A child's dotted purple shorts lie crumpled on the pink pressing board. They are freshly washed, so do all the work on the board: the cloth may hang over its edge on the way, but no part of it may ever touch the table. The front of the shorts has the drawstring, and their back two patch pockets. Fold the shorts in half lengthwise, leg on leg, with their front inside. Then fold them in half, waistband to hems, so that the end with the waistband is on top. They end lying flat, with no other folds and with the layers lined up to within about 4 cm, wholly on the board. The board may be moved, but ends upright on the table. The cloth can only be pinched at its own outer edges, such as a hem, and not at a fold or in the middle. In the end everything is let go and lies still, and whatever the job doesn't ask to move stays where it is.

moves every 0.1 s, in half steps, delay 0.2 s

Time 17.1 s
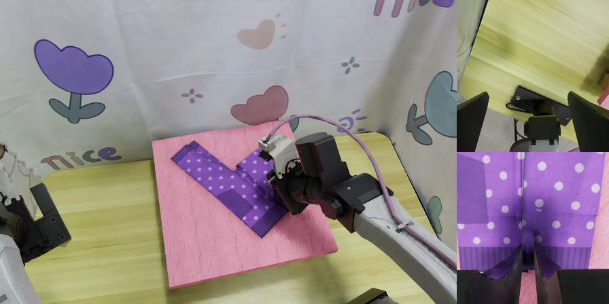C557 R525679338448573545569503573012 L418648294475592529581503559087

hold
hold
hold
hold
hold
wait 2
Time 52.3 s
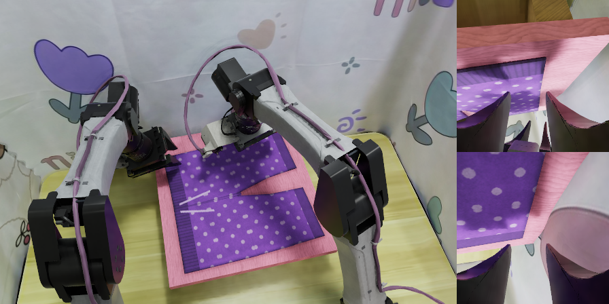C557 R520678382506596529451478584038 L466680362525594525468484593038

R504500501 L504492511
L503496507
hold
hold
hold
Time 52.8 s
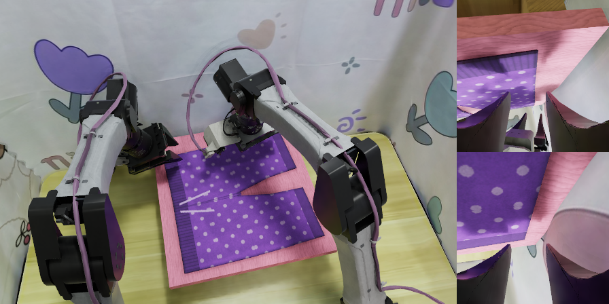C557 R520679382506596529452478585038 L466679363528592526468483593038

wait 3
R500504500 L494504501
R500506500 L489506502
R500516498 L485514504
R498522498 L485518504
R498520502 L487518504
R495514505 L494520499
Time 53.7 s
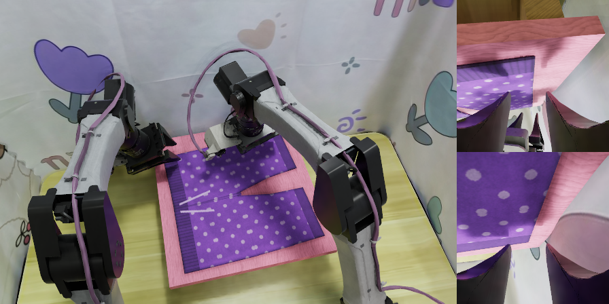C557 R521682381508596526451481585038 L464681364528592526466484593038

R495512505 L501522496
R495512505 L503526492
R495512503 L504532486
R496514501 L504534485494504501500
R496516499 L506532485494504501500
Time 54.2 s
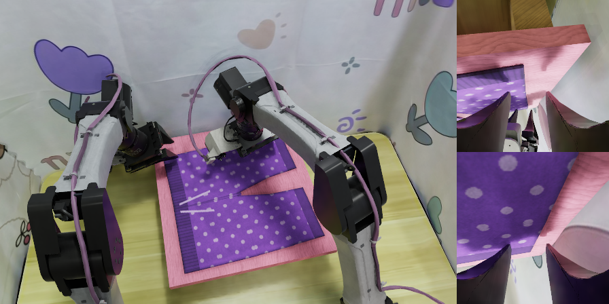C557 R521684381508596527451480585038 L463682366528592529466481592038

R496516499 L506528485494504501500
R496516499 L506526485496504501500
R496516499 L506524485
R496516499 L507522483494504501500
R494516499 L506518485496504501500
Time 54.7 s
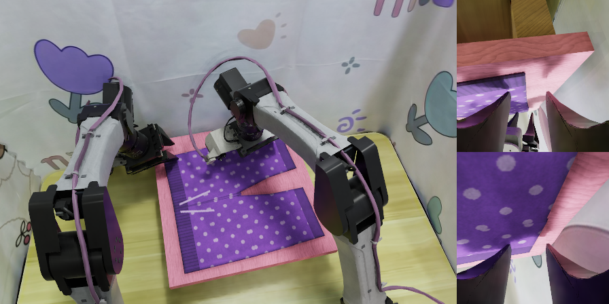C557 R521684381508596529451479585038 L463684366528592528466482592038

R494516499 L506516485
R494516499 L506514487
R494516499 L504510490
R494516499 L502508488
R494516499 L500508490
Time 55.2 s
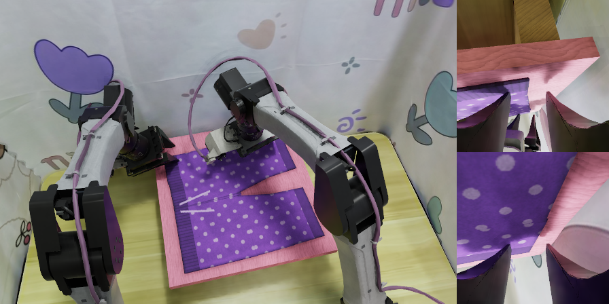C557 R521684381508595529451479585038 L463685366528592528466482592038

R494508499 L500502490
R494500499 L500496490
R494500499 L500496490
R494500501 L499496492
R494500501 L499496492
R494500501 L499496492
R494500501 L499496492
R494500501 L499496492
R494500501 L499496492
R494500501 L499496492
R494498501 L499496492
R496498501 L499496494
R495498503 L499496492
R495498503 L499496494
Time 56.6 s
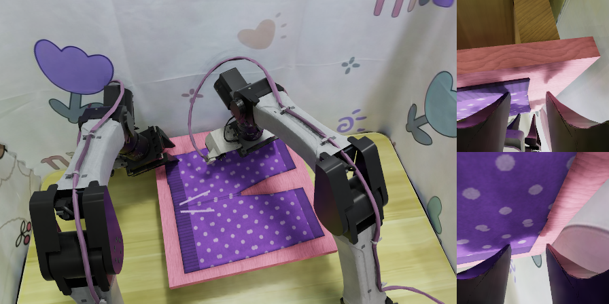C557 R521684381508595529451479585038 L463685365528592528466482592038

R494498501 L501496496
R496498501 L500496498
R496500501 L498496500
R496500501 L500496500
L500496502
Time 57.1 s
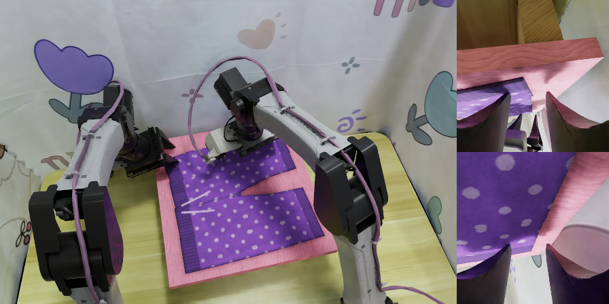C557 R521684381508596528451479585038 L463685365528592527467483593038

L500496502
L500496502
L500496502
L500496502
L500496502
L500496502
L500496502
L500496502
R498500500500500500462 L500496502500500500462
R498500500500500500462 L500498502500500500462
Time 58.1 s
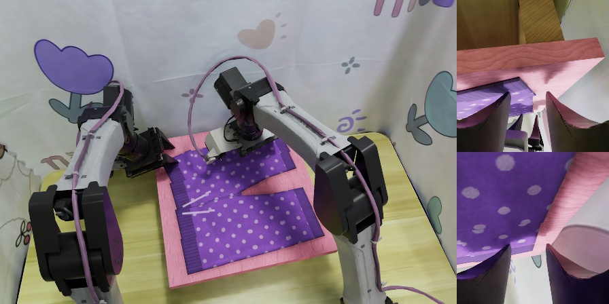C557 R521684381507596528451479585027 L463685364528592526467484593028

R500498500500500498483 L499496508504498501483
R504494503502500498488 L501494508504498499490
R506494503502500498488 L501494508502498498490
R504496501502500498488 L501496506502498498490
R504496501 L501494506
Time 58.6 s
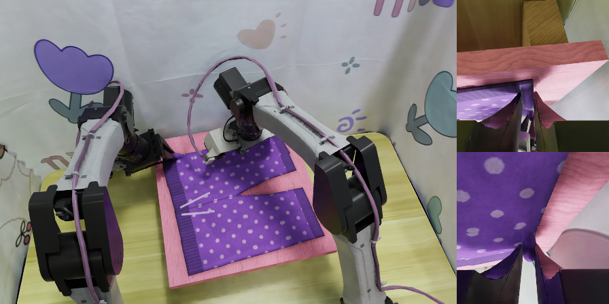C557 R520685381506596527451479585012 L463685363528593525467485593011

R504496501 L501494506
R504496501 L501496504
R502496500 L501496504
R502496500 L502496502
R502496500 L502496502
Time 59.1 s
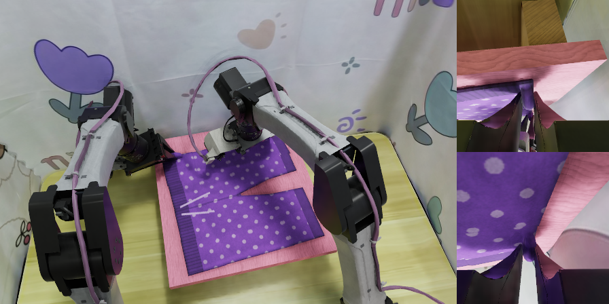C557 R520685381506596527451479585012 L463685364528593526467484593011

R504496501
R504496501
R502496498
hold
hold
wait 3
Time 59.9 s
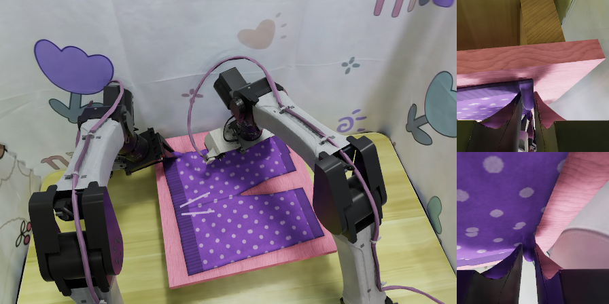C557 R521685381507596528451479585012 L463685364527593526467484593011

hold
hold
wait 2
R500490500506504503490 L500492498502500500490
R500482498509508506490 L501484496506502501490
R501456492524518516490 L504456490514502504490
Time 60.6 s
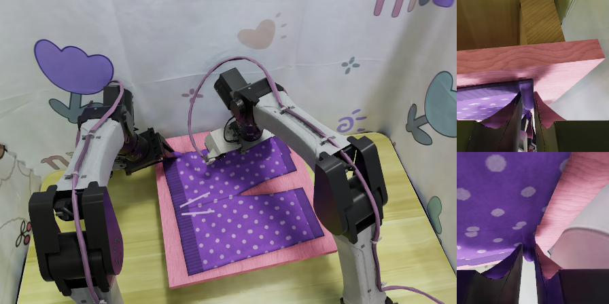C557 R521684381507596528451479585012 L463685364527593526467484593011

R506434489535528524490 L505436483519502507490
R513402470531530521490 L512412461515500506490
R513384454520528515490 L515406444505500505490
R514386435509520509490 L518410426
R515388430505514505490 L520408426
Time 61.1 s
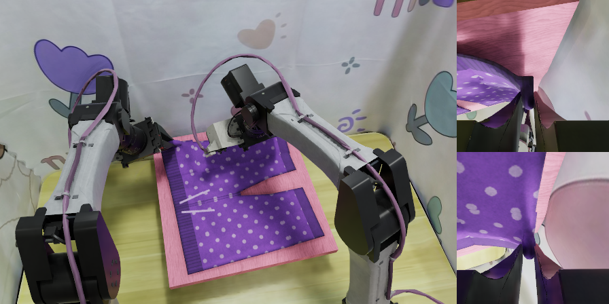C557 R524668376501590543465460585012 L466666359526590536468472591011

R514390425513510508490 L523412417498500502490
R517394416518508511490 L527420407496500499490
R524418399528508513490 L531442396494500499490
R535450384535508512490 L534460390492502499490
R535490384539510512490 L534496386504518511490
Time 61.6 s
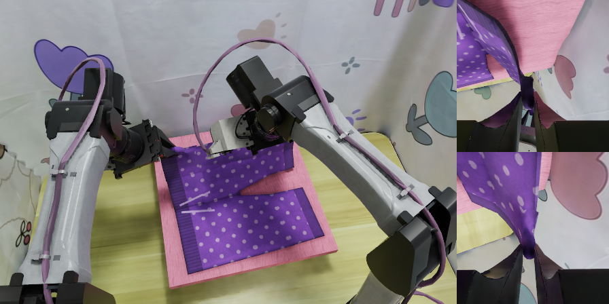C557 R528648356497585553469449580012 L472646339527589536470472591011

R538514391539512512490 L533534384515532523490
R538550401531514507490 L527576391516530525490
R536572411528516504490 L522602398512522524490
R534590424521516505490 L516626409507510517490
R531596434521516507490 L511636419504502513490
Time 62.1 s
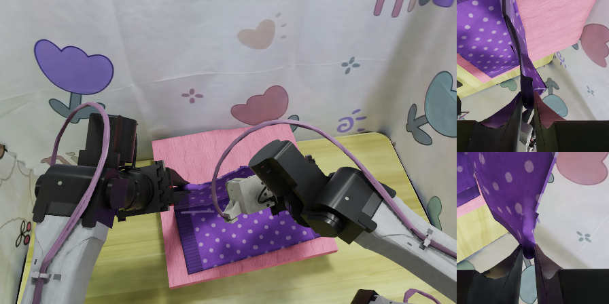C557 R534655332490570570472430566012 L480650316526584547488454588011

R529590442518510515490 L507634430511500506490
R525584445517504519490 L506626436518502503490
R522568453513498522490 L503612446522506499490
R516560460511496520490 L501604454520508499490
R510542473508498515490 L499586467514506500490
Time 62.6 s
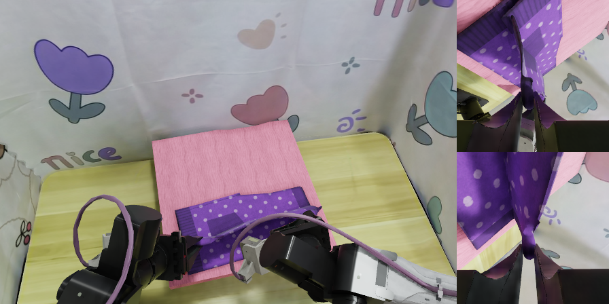C557 R539674318481562576476422558012 L484669302531571563493435576011

R507528483504500513490 L500572476506506503490
R503512492503502509490 L498552489
R500504498503504505490 L495542495493500505490
L494536497491500507490
L496536497491500507490
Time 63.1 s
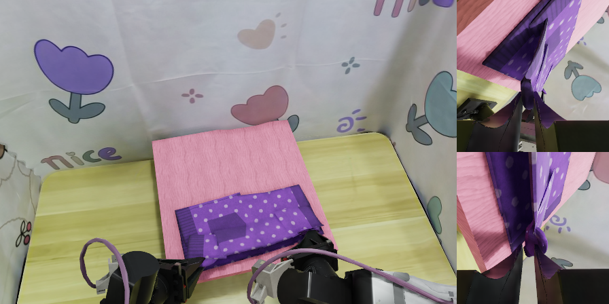C557 R540679315474559576480419555012 L485675299535564568494429570011

L496536497491500507490
L496536497491500507490
L496530497491500507490
L496520499495500505490
L496516497495500503490
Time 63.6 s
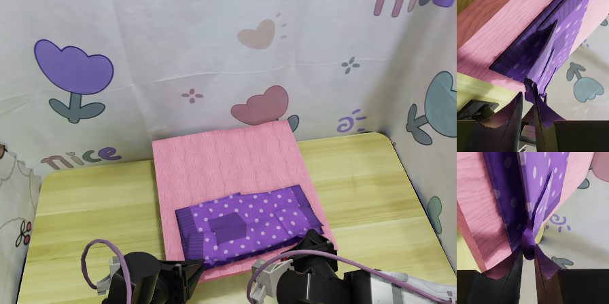C557 R540679315475558577481419555012 L484677299534566567494430571011

L496516497495500503490
L498514498
L499514496
L498512498
L496512497
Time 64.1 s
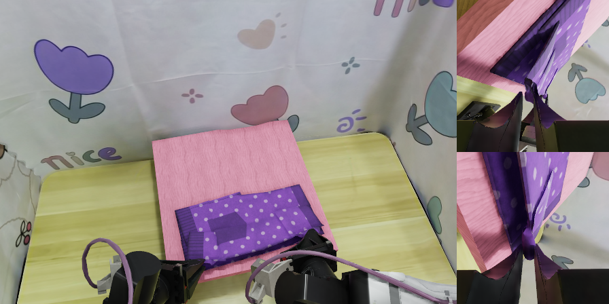C557 R540679315476558578481419555012 L484678299534566567495430571011

L498512498
L499510496
L500502498
L500496500500500500490
L500496500
L500496500
L500496500
L498496500
L500496500
L500496500
L500496500
L500496500
L500496500
L500494500
L500494500
L500494500
L500494500
L500494500
L500494500
L502494500
L502494500
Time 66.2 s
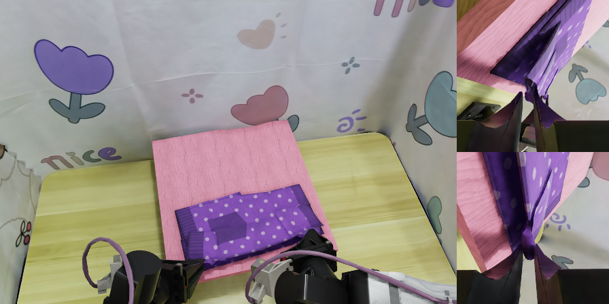C557 R540679315476558578481419555012 L484678299534566567495430571011

L500496502
hold
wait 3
R500500500500500502515 L502498500500500500516
R500500500500500502515 L502498500500500500516
R500500500500500500512 L500496502502498498512
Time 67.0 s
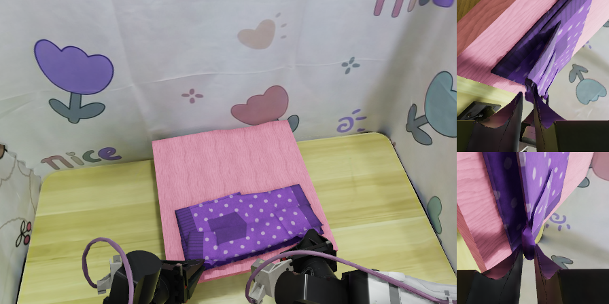C557 R540679315476558578481419555013 L484678299533567567496430572013

L501490504
L501490504
L501490504
R503494496 L500486500
R506490491500502498500 L499482496
